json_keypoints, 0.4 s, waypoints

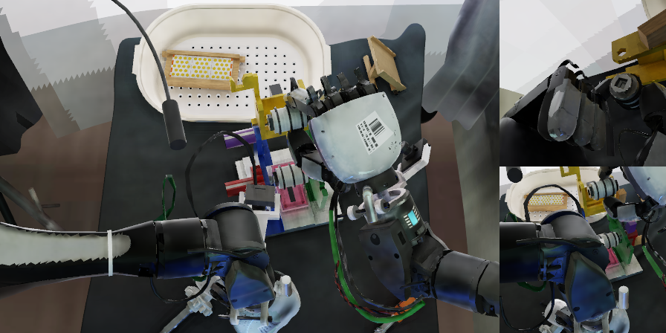R 475 0 191, 43 72 -53, -61 -20 -77, 29, tips 14 101 80, 16 46 85, 20 76 14, 36 76 4, 53 77 -6. L 286 94 31, -12 76 -64, -37 -63 -68, 18, tips 43 -92 60, 38 -47 63, 22 -65 6, 36 -66 -10, 51 -64 -22. Camera 148 15 843, 36 5 -93, 8 -100 -2
{"right": {"points": [422.5, -87.4, 254.7, 489.5, 4.5, 209.4, 459.8, -5.4, 171.7], "thumb": [14.4, 101.3, 80.4], "index": [16.4, 46.0, 85.1], "middle": [20.0, 76.1, 13.7], "ring": [35.9, 76.3, 4.1], "little": [52.8, 76.7, -5.8]}, "left": {"points": [300.7, 2.4, 107.9, 279.2, 81.7, 18.5, 293.1, 105.5, 44.2], "thumb": [42.9, -92.1, 60.1], "index": [37.9, -47.3, 62.6], "middle": [22.1, -65.3, 5.9], "ring": [36.0, -66.0, -10.0], "little": [51.0, -64.3, -22.3]}}

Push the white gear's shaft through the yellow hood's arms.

{"right": {"points": [422.3, -87.3, 254.5, 480.6, 1.7, 198.1, 468.4, -2.4, 182.8], "thumb": [14.4, 101.5, 80.4], "index": [16.4, 45.9, 85.2]}, "left": {"points": [299.3, 1.2, 142.5, 281.1, 85.8, 58.8, 288.5, 98.5, 72.4]}}
